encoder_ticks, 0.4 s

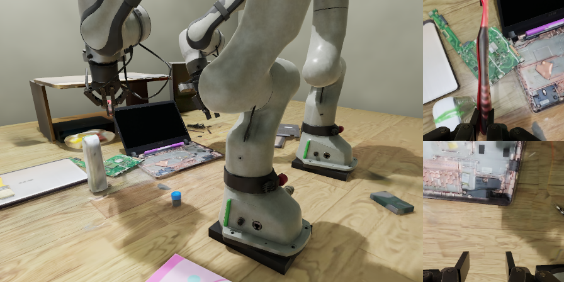R joints 1 3 20 -131 13 109 19, 357 -62 187, -44 6 -89, -9 -100 -2, 45. L joints -12 -19 23 -150 -9 145 49, 476 313 253, 27 -18 -94, -53 -85 1, 12. Camera -290 772 437, 58 -74 -32, -79 -62 0
2057,2083,2279,555,2195,3291,2267,45,1906,1829,2315,346,1947,3697,2607,12

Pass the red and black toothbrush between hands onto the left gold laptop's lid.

2047,2025,2265,432,2095,3349,2088,45,1901,1959,2376,481,1895,3670,2669,0
